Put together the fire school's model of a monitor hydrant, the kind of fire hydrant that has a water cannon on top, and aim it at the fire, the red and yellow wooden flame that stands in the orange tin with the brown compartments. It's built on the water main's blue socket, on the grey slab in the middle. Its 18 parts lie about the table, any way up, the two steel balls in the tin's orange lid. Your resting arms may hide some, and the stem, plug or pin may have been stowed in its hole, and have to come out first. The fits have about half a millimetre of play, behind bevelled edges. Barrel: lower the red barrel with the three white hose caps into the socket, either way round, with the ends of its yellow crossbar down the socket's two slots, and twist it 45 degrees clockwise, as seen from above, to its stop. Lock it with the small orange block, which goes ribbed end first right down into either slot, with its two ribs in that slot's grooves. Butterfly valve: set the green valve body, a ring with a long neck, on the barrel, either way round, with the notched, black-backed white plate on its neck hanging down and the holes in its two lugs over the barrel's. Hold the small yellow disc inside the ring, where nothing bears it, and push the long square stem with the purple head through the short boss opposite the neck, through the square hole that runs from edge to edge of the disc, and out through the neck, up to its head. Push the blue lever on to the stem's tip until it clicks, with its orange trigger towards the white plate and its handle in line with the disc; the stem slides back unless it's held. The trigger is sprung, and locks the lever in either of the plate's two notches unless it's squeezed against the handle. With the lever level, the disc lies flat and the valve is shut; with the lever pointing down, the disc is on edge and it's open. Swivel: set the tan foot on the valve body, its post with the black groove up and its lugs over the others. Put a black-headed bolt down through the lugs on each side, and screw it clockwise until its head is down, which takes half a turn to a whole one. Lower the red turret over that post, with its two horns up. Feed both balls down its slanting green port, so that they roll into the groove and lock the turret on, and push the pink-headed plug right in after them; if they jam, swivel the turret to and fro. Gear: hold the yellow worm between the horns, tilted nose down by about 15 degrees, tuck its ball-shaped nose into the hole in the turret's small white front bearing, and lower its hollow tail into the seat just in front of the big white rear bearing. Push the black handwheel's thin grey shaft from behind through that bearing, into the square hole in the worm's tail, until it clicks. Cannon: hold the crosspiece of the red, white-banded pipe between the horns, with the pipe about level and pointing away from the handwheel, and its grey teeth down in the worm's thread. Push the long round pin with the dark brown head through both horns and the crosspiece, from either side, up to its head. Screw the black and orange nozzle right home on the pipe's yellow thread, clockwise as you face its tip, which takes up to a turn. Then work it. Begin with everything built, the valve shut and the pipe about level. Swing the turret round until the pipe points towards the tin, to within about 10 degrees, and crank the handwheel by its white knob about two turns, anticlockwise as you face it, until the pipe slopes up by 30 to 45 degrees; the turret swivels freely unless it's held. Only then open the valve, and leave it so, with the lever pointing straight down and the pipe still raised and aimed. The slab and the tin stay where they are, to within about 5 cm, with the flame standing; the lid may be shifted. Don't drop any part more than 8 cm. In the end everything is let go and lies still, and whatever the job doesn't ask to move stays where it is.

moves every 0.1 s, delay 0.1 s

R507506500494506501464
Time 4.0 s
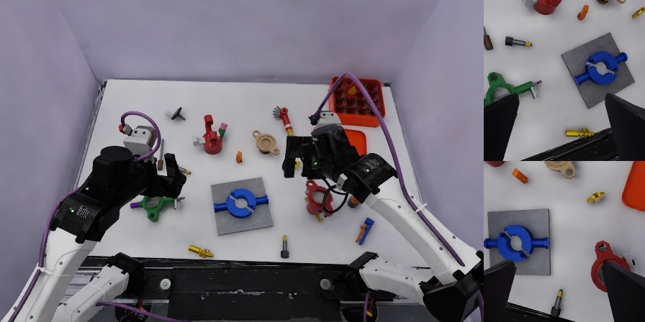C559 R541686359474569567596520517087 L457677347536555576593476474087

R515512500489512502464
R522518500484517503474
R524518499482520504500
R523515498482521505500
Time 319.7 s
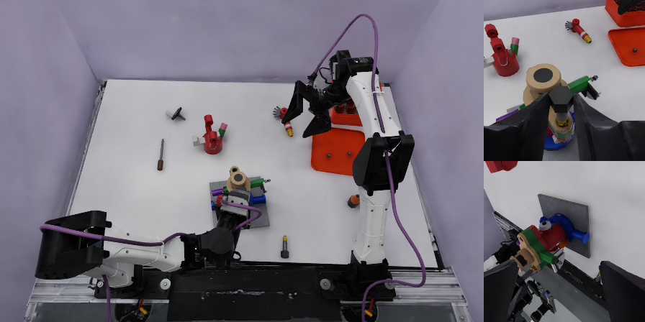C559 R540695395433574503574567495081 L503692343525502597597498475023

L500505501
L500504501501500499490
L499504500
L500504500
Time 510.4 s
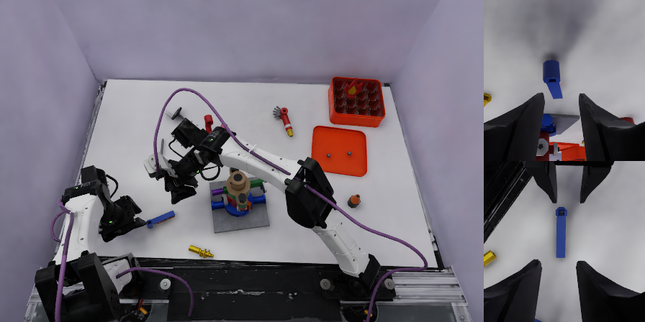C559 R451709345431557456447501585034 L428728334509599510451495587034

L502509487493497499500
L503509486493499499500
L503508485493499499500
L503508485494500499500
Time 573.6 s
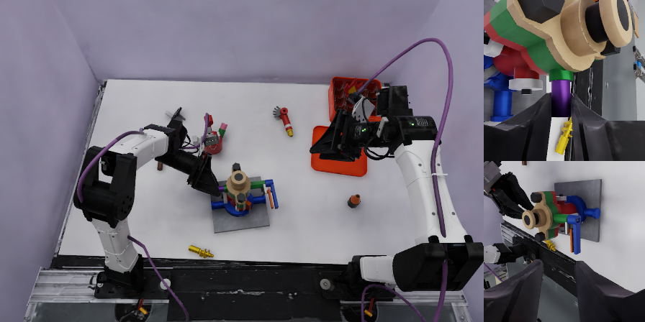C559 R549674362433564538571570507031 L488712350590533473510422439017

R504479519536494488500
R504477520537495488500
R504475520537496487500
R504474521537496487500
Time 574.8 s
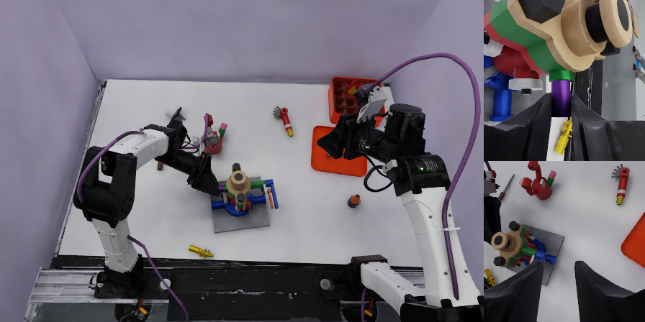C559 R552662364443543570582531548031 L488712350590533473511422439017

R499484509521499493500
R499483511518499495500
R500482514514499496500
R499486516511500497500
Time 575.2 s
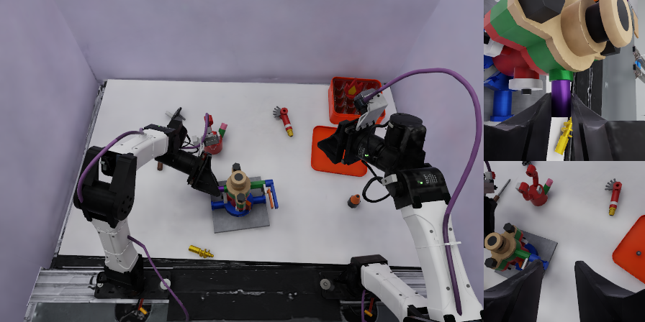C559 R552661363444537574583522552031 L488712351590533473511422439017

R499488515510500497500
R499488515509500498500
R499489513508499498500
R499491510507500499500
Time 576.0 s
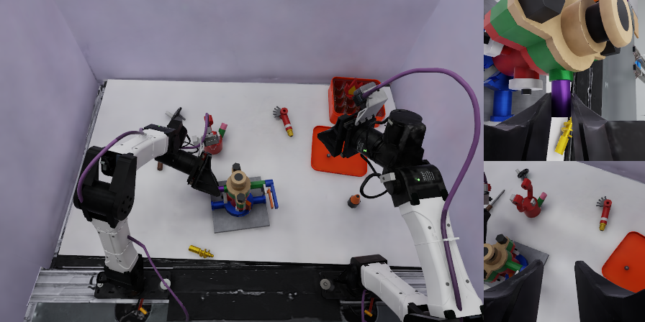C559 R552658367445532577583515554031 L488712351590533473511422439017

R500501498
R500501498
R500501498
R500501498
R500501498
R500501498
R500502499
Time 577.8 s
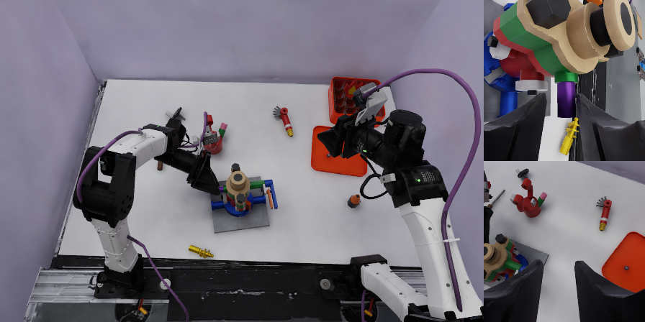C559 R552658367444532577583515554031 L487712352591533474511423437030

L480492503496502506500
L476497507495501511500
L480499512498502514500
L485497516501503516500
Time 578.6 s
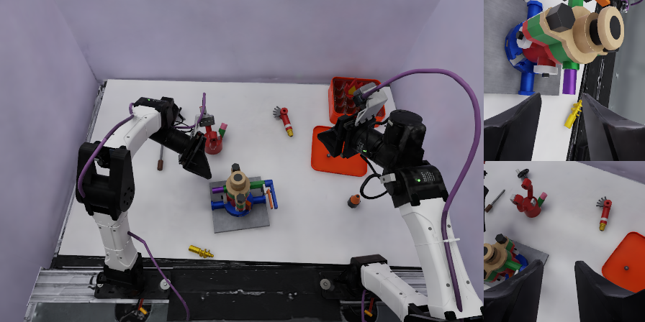C559 R552658367444532577583515554031 L480704361584549476522429433041

L487512513499496526500
L489510519501494528500
L492508523504492529500
L492508527506490529500
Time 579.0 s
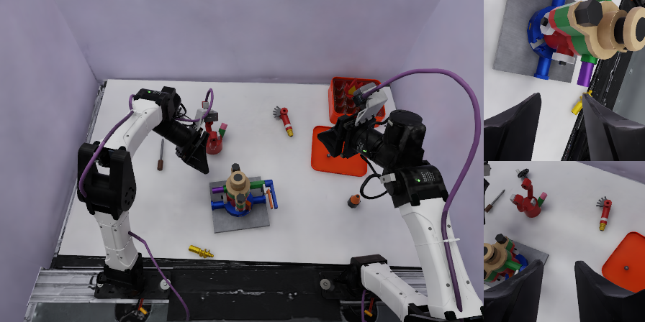C559 R552658367444532577583515554031 L478704366573566480539437432041

L492510529508487528500
L491511532509485527500
L492511534511483526500
L493508537514482524500
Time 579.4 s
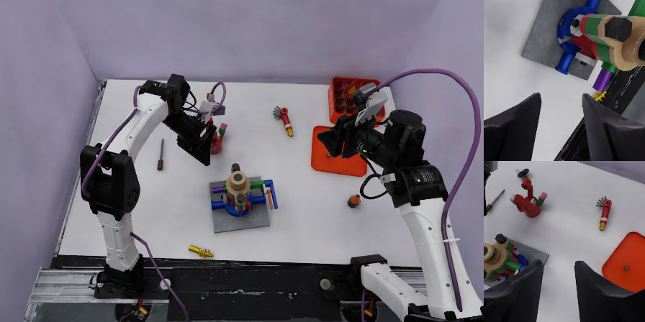C559 R552658367444532577583515554031 L477703372557582492558453433041

L494508538516480522500
L495506539517479520500
L495502541519477517500
L496499542521477515500
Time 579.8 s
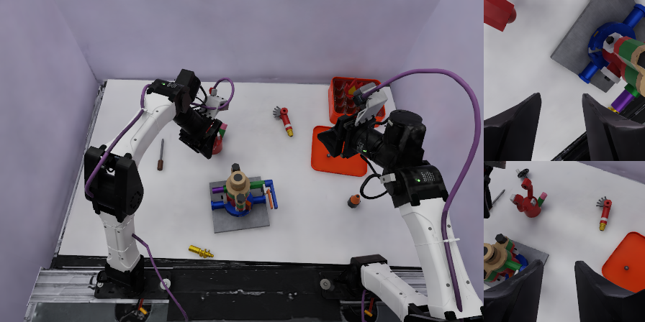C559 R552658367444532577583515554031 L476705379542590506573470438041

L496496542523476513500
L497494540524476512500
L496493538524475510500
L496491538525474508500
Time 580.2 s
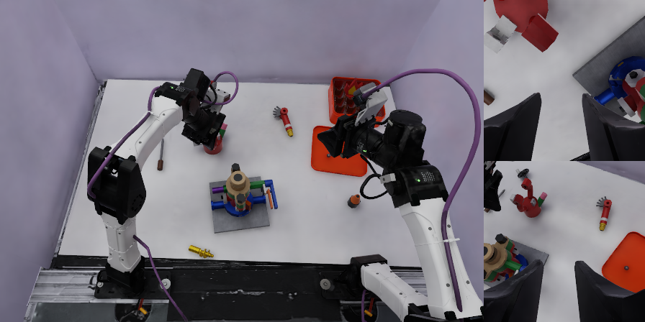C559 R552658367444532577583515554031 L476706388525593528587491451041

L496490538526474506500
L496489538527474504500
L497488538527474503500
L497486538528473501500
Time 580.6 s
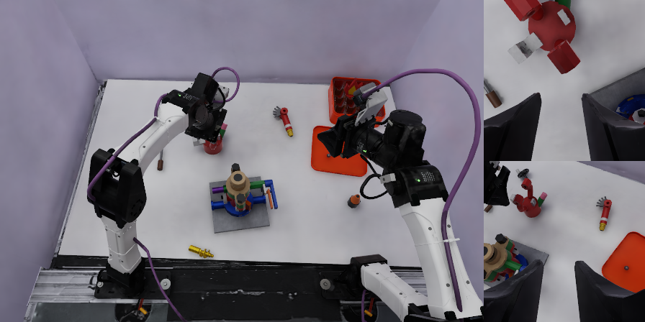C559 R552658367444532577583515554031 L476707394514589544594502466041

L497485538529473499500
L496486537529473498500
L496489531526476498500
L497492526524479498500
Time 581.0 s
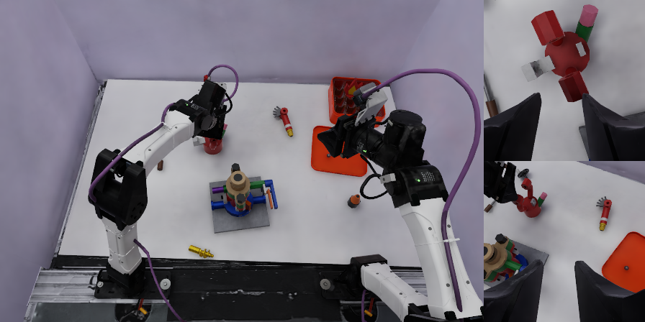C559 R552658367444532577583515554031 L476708401501580560599509486041

L497493526523479497500
L496493526523480497500
L496490526523481497500
L496492524520483497500
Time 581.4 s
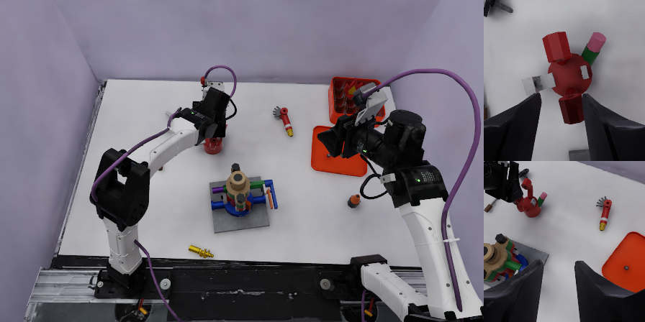C559 R552658367444532577583515554031 L476709406491569572600508505041

L496496521518485497500
L496499519516486498500
L495503517514486498500
L495506516513487499500
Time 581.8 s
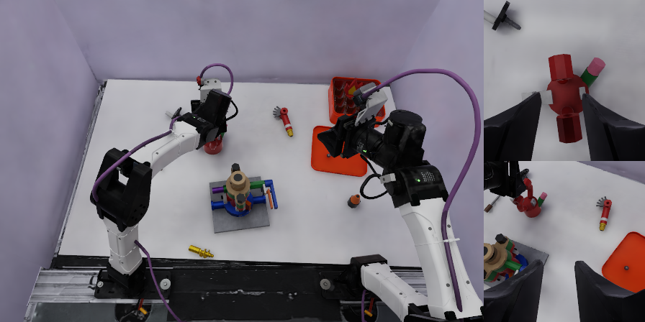C559 R552658367444532577583515554031 L475708411486560579599503515041

L496506513511489499500
L496506510509491500500
L496504507507493501500
L497503506506493501500
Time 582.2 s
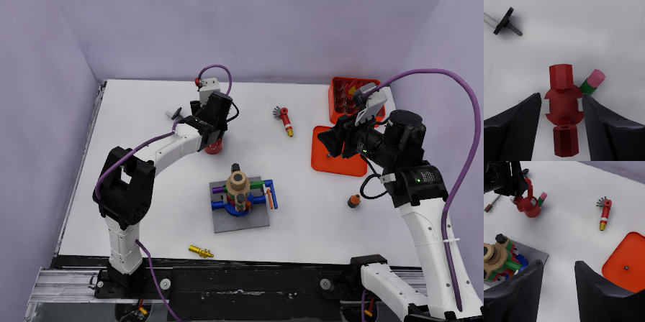C559 R552658367444532577583515554031 L475709413483556581598500520041

L497504505505494502500
L497504504505494502500
L496505503504495502500
L496503503503496501500
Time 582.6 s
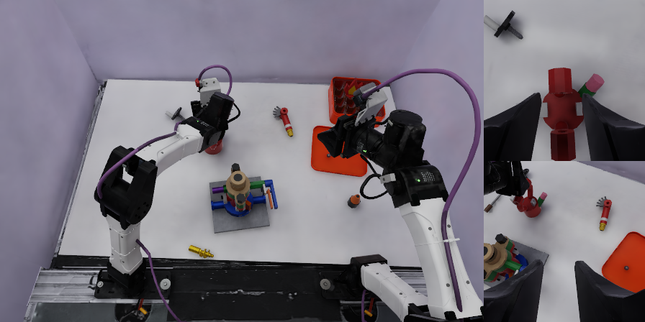C559 R552658367444532577583515554031 L475709414481554582597500522041

L496499503502497501500
L498497502
L499497501
L500498500
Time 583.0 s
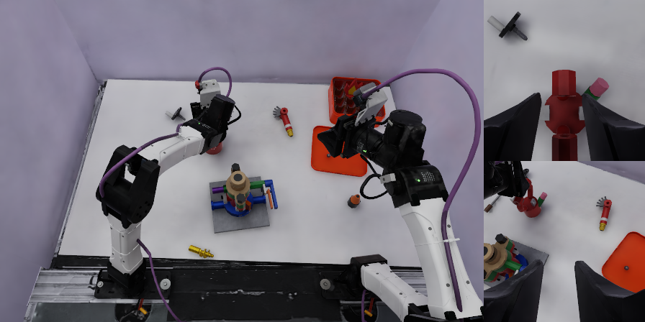C559 R552658367444532577583515554031 L474710414477551583596501526041

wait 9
L502503506501502499500
L504506513501503498500
L502512517501503498500
L500516519
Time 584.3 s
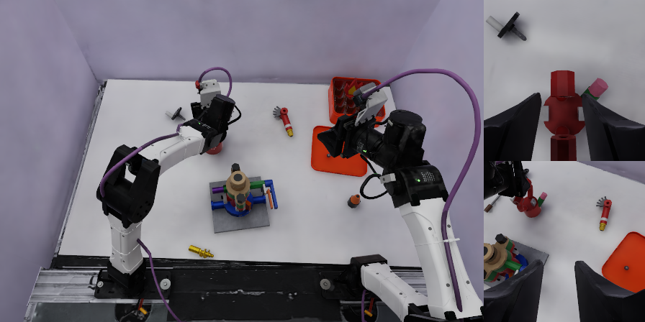C559 R552658367444532577583515554031 L474710414478551583597500526041

L496517518
L494514517501500500500
L496507513
L499502510
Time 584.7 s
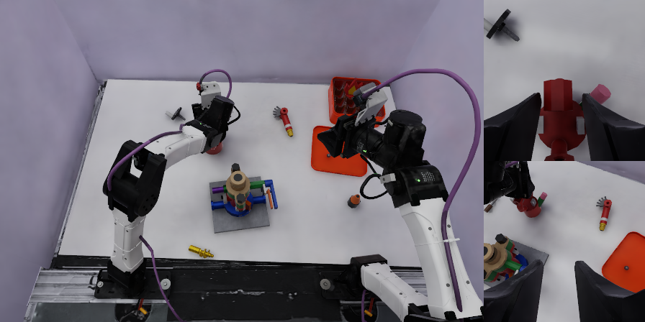C559 R552658367444532577583515554031 L474716418479553582597500525041

L499498507502501499460
L499496507503501499460
L499497507502501499473
L499497506502501499476
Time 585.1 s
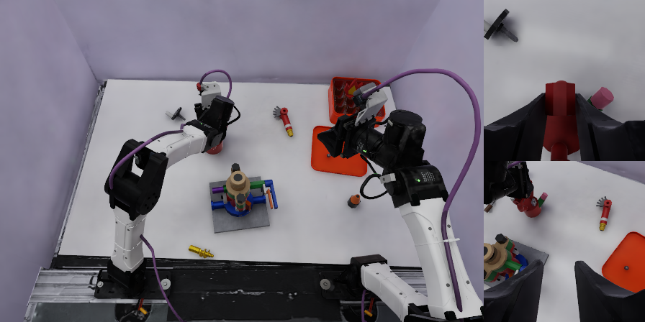C559 R552658367444532577583515554031 L474717419479553582597500525026

L499497506502500499475
L499497505502500499475
L499488504
L500479503
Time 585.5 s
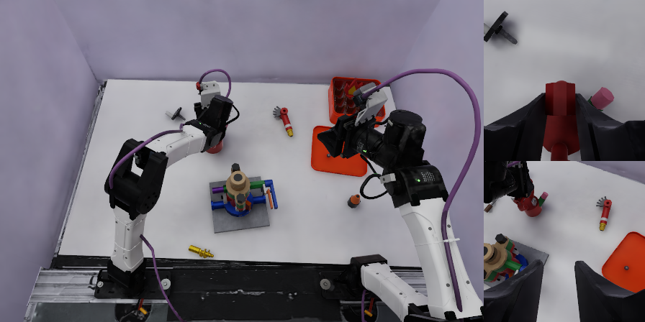C559 R552658367444532577583515554031 L474717420480553583597500524026

L500466502
L500455500
L499462498
L497471495
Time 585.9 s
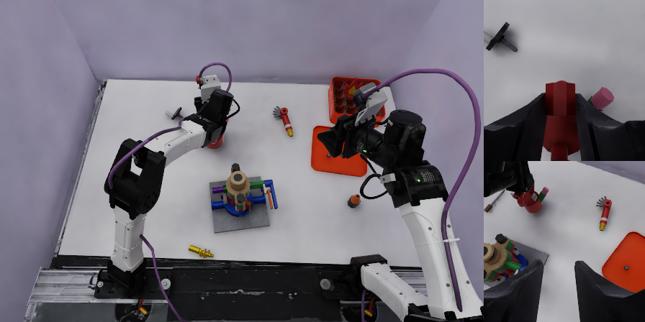C559 R552658367444532577583515554031 L474712422480552583597499524026

L496479493
L496481493
L497478495
L498477496
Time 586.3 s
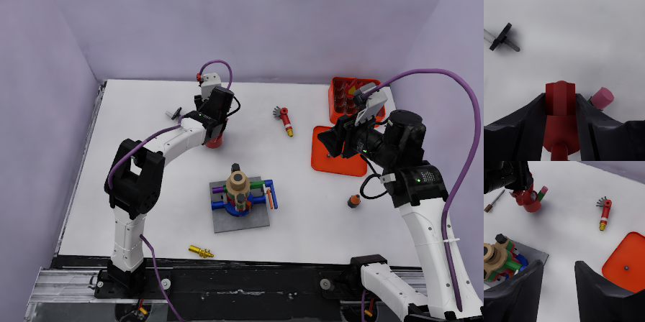C559 R552658367444532577583515554031 L474711421479553582597501524026

L498477497503500499490
L499479498504500499490
L500486500503500499490
L500496501
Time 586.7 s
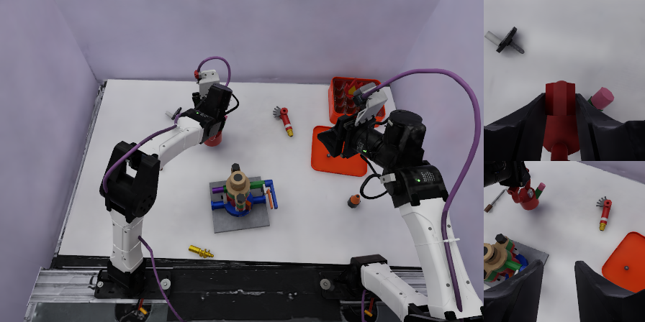C559 R552658367444532577583515554031 L474706420480552583597499524026

L500504501
L500507501
L500507501
L500506501
L500506501
L500506501
L500506501
L500506501
L500506501
L503497497496506502490
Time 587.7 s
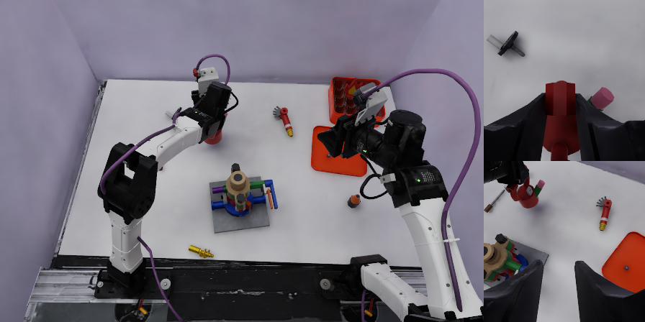C559 R552658367444532577583515554031 L474704420480551584597499524026

L505487492493512504490
L509478485491519505490
L512472479489523505490
L514469471489526505490
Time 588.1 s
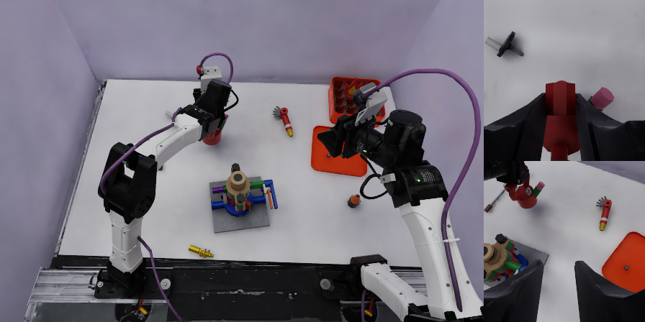C559 R552658367444532577583515554031 L475704420485555582599504515026

L516463466489528504490
L517459464491529503490
L518460462491529503490
L520465460491530503490
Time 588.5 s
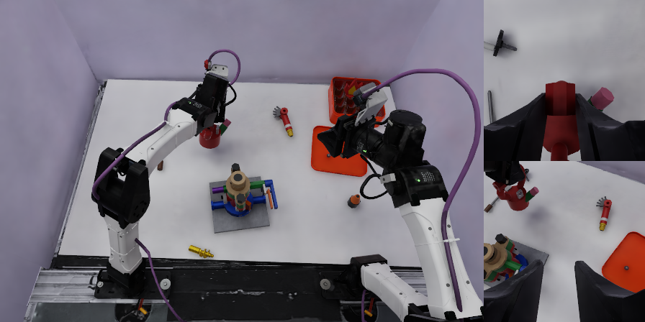C559 R552658367444532577583515554031 L479697413501563577599509492026

L520469458490530503490
L521472456490531503490
L522472454491532502490
L524471451492532501490
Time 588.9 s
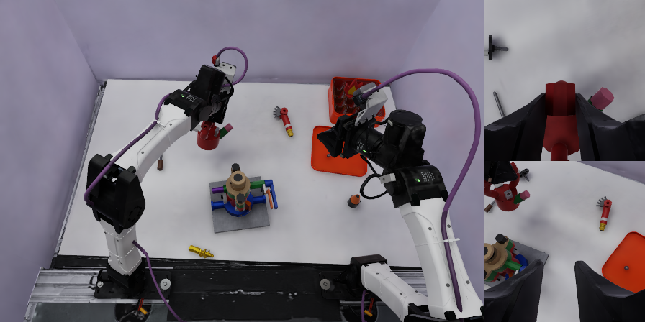C559 R552658367444532577583515554031 L483691406516570570594511468026

L524470450493533500490
L524470449493533499490
L524470449494533498490
L523472448494533498490
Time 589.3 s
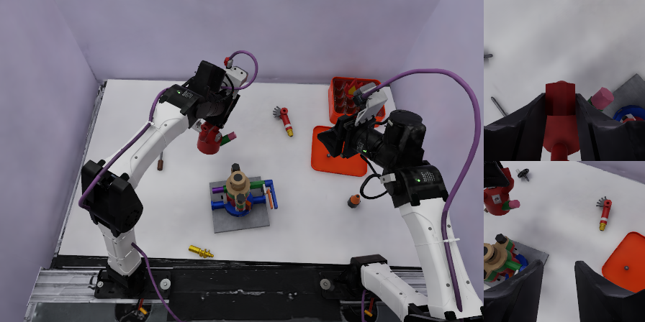C559 R552658367444532577583515554031 L488685397531574559582510444026

L523473447494533497490
L523473446494534496490
L523473445494534495490
L522474444495534494490
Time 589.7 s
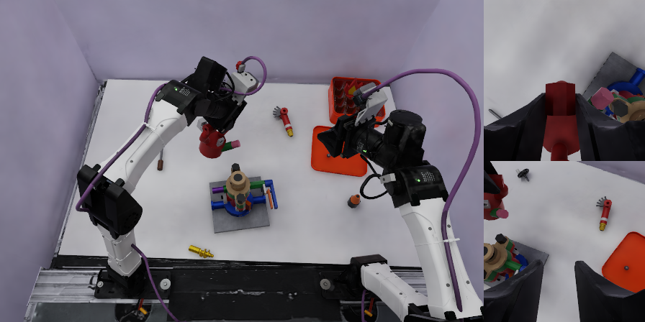C559 R552658367444532577583515554031 L494680388546576546565507424026

L522475442495534493490
L522476441495534492490
L522475442495533491490
L522475442496533489490
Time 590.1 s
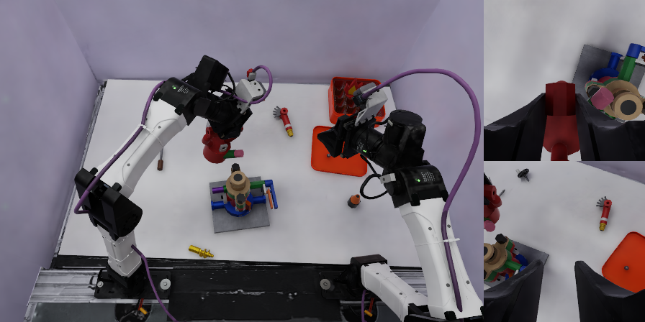C559 R552658367444532577583515554031 L500676378558576530542503410026

L522475442496533488490
L519478445497531487490
L517478449497528487490
L516479453497526487490
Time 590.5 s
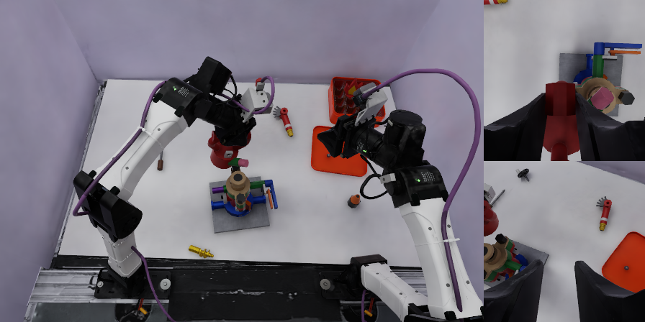C559 R552658367444532577583515554031 L505673370568572514519501402026

L515481453497525487490
L514486454496525487490
L513489455496524488490
L511491457495522488490
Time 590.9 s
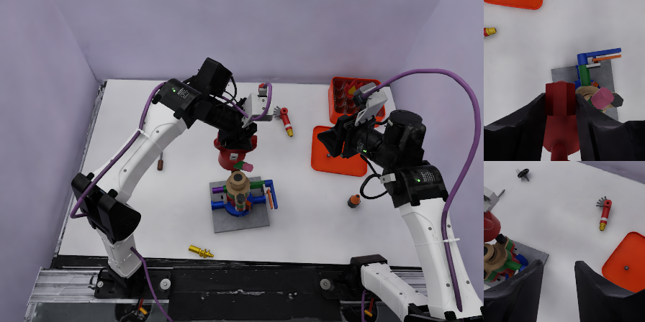C559 R552658367444532577583515554031 L509670364575566503502503400026

L508491462495518490490
L506493466494515491490
L504494469495513492490
L503497470494512493490
